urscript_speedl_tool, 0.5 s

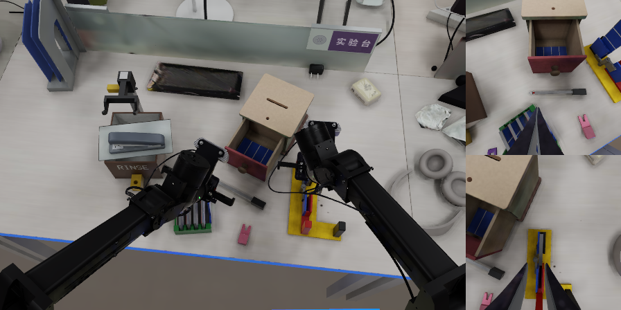R 181 818 374, 5 89 46, 99 1 -13, 24. L -57 823 350, 32 76 57, 87 0 -49, 0. Camera 953, -1 90 44, 100 1 0

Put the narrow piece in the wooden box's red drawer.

speedl(in_tool([0.002, 0.005, 0.036, 0.00, 0.01, 0.02]), a=5) # right
rq_move(184) # right
speedl(in_tool([0.000, 0.000, 0.000, 0.00, 0.00, 0.00]), a=5) # left
rq_move(255) # left
